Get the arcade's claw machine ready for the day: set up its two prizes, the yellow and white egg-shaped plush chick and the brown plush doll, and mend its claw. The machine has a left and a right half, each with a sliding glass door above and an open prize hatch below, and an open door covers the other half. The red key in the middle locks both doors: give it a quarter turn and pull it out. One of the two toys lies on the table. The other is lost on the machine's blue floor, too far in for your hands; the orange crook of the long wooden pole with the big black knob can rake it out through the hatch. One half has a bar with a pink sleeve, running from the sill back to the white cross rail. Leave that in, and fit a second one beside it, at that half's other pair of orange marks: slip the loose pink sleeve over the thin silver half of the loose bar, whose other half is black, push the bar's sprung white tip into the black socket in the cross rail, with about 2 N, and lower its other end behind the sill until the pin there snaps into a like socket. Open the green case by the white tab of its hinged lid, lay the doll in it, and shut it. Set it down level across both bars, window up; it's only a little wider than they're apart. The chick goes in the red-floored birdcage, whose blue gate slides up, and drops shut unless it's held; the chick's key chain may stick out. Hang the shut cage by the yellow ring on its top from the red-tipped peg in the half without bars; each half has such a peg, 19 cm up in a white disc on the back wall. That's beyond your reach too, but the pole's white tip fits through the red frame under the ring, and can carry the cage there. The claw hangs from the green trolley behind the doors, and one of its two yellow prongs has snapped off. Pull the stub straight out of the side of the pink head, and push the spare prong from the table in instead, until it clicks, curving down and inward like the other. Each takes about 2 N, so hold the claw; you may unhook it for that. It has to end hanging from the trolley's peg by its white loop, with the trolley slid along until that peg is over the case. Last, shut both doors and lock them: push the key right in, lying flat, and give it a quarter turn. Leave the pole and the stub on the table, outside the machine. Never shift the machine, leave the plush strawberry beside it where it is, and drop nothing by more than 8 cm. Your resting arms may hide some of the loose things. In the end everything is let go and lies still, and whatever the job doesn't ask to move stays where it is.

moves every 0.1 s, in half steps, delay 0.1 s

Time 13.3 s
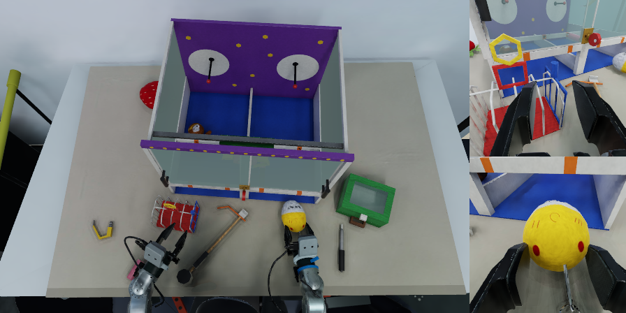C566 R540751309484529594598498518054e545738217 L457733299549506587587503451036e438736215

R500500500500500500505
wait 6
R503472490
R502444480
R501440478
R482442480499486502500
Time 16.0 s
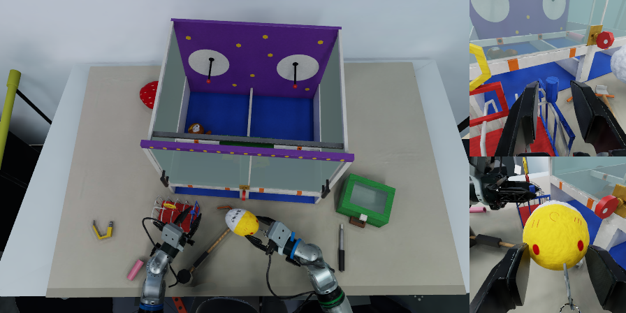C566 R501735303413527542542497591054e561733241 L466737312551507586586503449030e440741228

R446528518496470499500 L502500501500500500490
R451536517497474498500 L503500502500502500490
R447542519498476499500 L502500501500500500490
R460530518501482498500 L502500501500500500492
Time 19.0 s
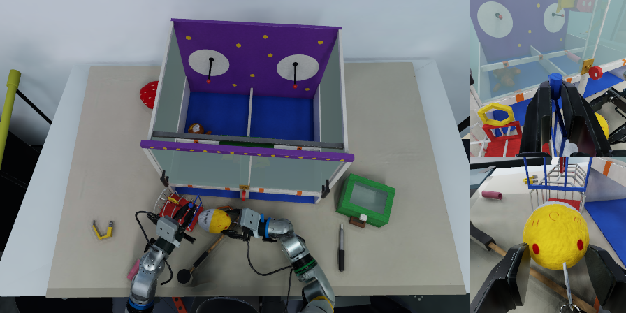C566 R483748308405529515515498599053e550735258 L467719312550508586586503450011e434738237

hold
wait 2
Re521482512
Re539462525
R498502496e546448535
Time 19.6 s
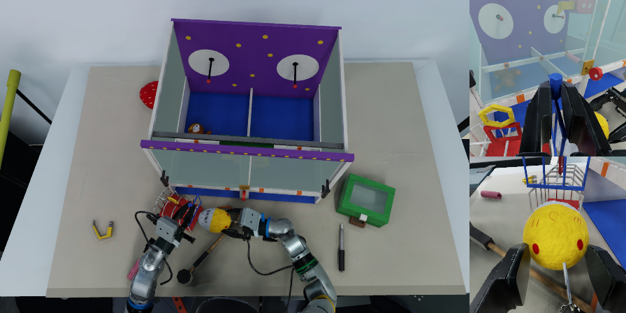C566 R483747308406529515515497599053e552733259 L466719312550507586586503450011e434738237

R493506490495498504500e538444537
R501506498e534434542
R508506506e527432541
R516508512496508499500
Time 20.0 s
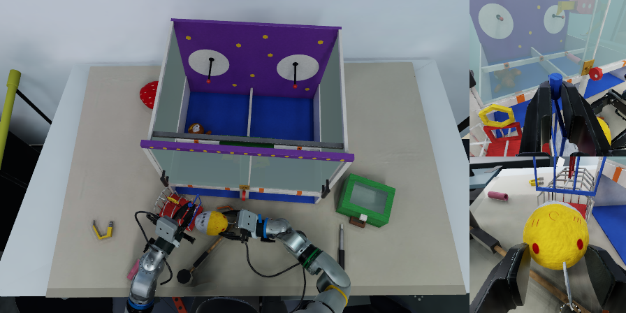C566 R481747306405528511510497599053e558725265 L466719312550507586586503450011e434738237

R519508514497510498500
R518502520500510497500
R513498517502506497500
R509496511
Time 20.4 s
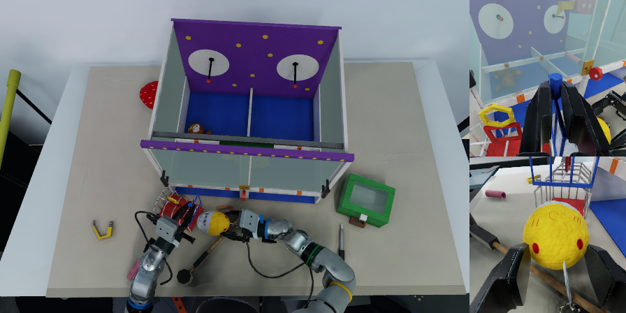C566 R482748307405528513513499599053e560721267 L466719312550507586586503450011e434738237

R505500506
R503502502
hold
hold
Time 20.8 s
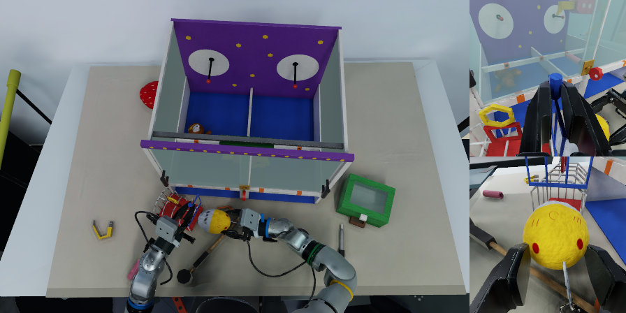C566 R483748308405529514514498599053e560719268 L466719312550507586586503450011e434738237

hold
hold
R482502497501514496500
R466506493500528490500
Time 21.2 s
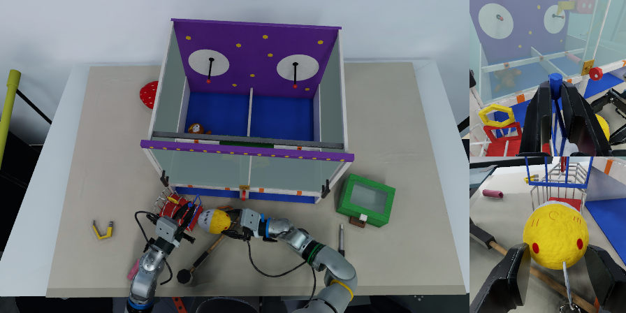C566 R483748308406529516516498599053e560719268 L466719312550507586586503450011e434738237

R450506494500524490500
R445510498499514492500
R446510510500506493500
R450506521
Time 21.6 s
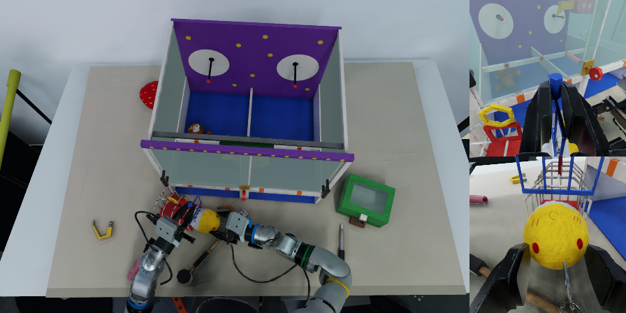C566 R474748308409533527527497596053e556721270 L466719312550507586586503450011e434738237

R455510525
R455510525
R460510521
R463508518
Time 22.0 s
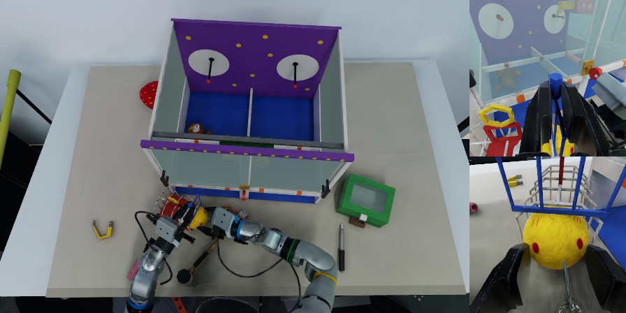C566 R465749312410534527528496596053e548722274 L466719312550507586586503450011e434738237

R482508512
R493506507
R498502499500500500518
R500502500500500500518
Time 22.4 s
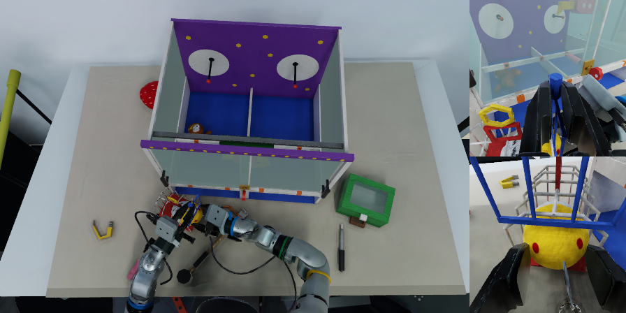C566 R462750313410534528528496596056e544722275 L466719312550507586587503450011e434738237

R500502503501500498511
R503502507501502498506
R503502507501502498506
R504500505501502498506
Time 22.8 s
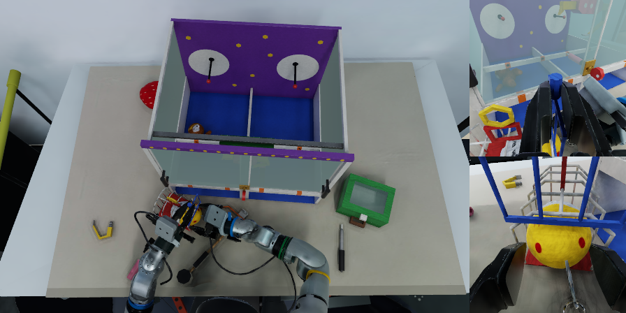C566 R461750313410534526527497596064e544722275 L466719313549507587587503451011e434738237

R502500504501502498506
R502500504500502500506
R502500504500502500506
R502500504502502501506
R514498501502502501506
R528498495502502501506
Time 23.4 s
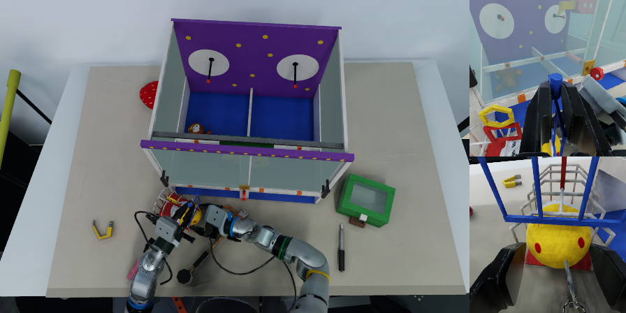C566 R461750313410535527527497596065e544722275 L466719312549507587587503450011e434738237

R533496492500500500505
R530494492
R515494479499494502500
R503496468496490505500
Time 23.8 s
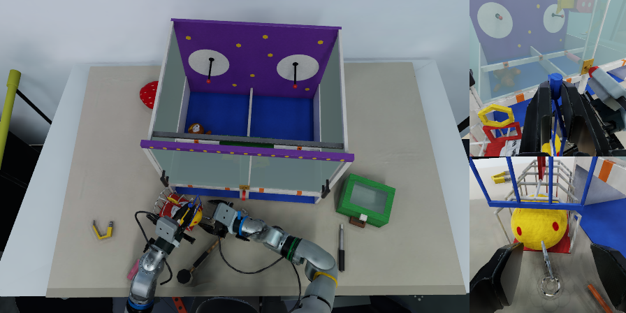C566 R469750315412536532532494595070e549721274 L466719312550507586586503449011e434738237

R503498472496492505500
R503496475496492505500
R501494474498492503500
R503496475498492503500
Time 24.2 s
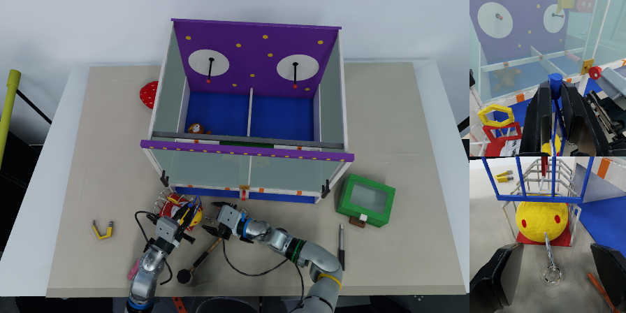C566 R472750314412535532532494595070e552721273 L466719312550507586586503449011e434738237

R498498476498492503500
R494500478495492504500
R490498480496492505500
R491500481496492502500
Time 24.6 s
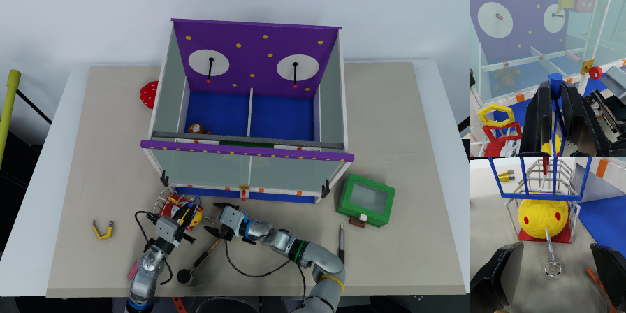C566 R473749313412535531531494595070e553721272 L466719312550507586586503450011e434738237

R491500481496492502500
R491500481496492502500
R492500484498494503500
R495502489
R496500495
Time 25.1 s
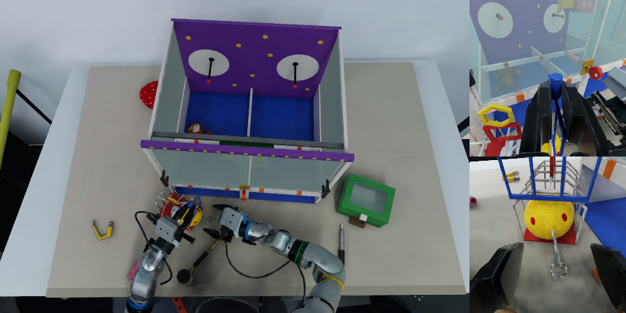C566 R472749311411535529529495596070e553721272 L466719312550507586586503450011e434738237

R498500496
hold
hold
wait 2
R494506495498498499460 L500500500500500500490
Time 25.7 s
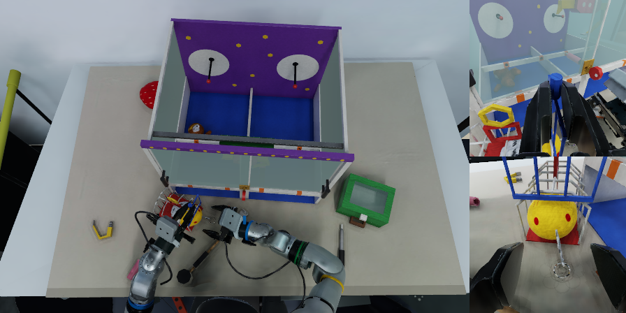C566 R472749311410534528528496596070e553721272 L466719312550507586586503450011e434738237

R487510493498494496460
R484514491496492495468
R487514493497492493487
R492510497498496496500
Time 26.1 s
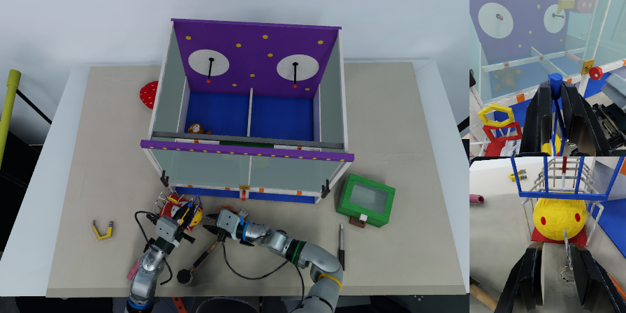C566 R470751309410536524525497597026e552721272 L466719312550507586586503450010e434738237

R497504500
hold
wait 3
R487500508
R475500514
